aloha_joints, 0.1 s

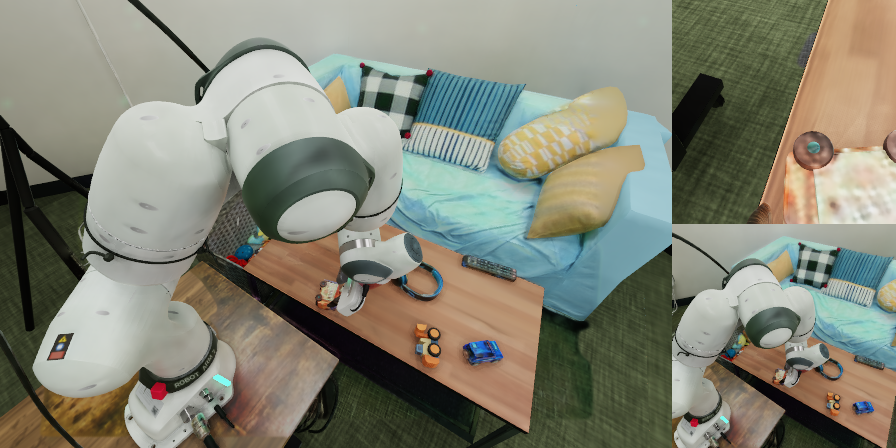R joints -52 34 24 -137 17 144 -109, 358 -100 45, -17 53 -83, 95 31 0, 90. Camera 3 -359 820, 56 40 -73, 58 -82 0
[-0.913, 0.599, 0.414, -2.388, 0.299, 2.514, -1.905, 0.99]

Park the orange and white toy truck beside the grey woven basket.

[-0.913, 0.636, 0.421, -2.391, 0.308, 2.553, -1.911, 1.00]
